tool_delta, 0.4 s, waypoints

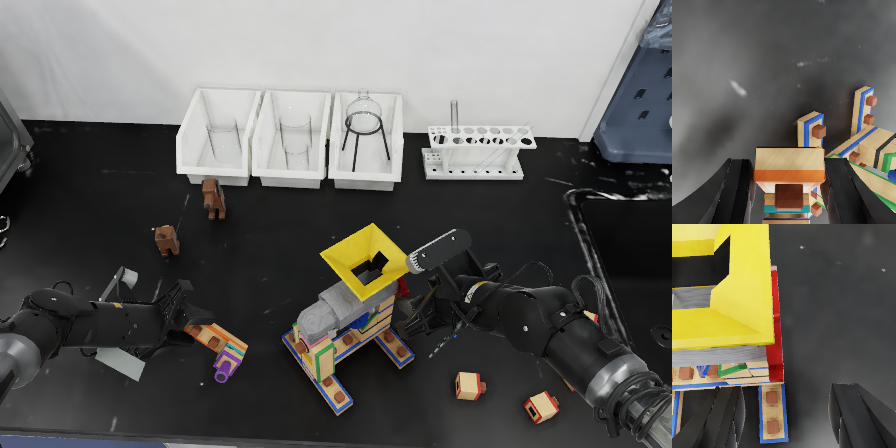R 120 583 366, -38 72 58, 82 -3 57, 39. L -212 662 355, 59 72 36, 61 -69 39, 31. Camera 766, 0 76 65, 100 0 0

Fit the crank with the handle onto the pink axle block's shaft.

R498499507501500501501 L484523509498505541469
